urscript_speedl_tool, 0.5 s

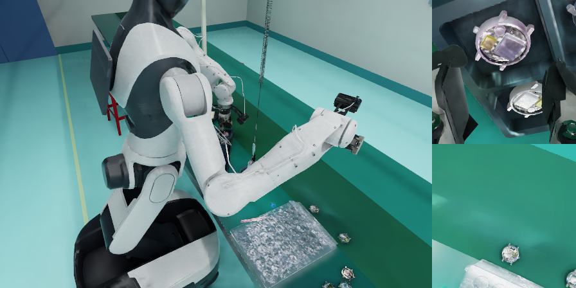R 409 525 684, 50 60 62, 78 0 -62, 120. L 45 843 1186, 0 100 0, -47 0 -88, 43. Camera 886, 0 62 78, 100 0 0

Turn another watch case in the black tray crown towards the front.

speedl(in_tool([0.000, 0.000, 0.000, 0.00, 0.00, 0.00]), a=5) # right
rq_move(0) # right
speedl(in_tool([0.005, -0.003, 0.028, -0.01, -0.01, 0.01]), a=5) # left
rq_move(163) # left
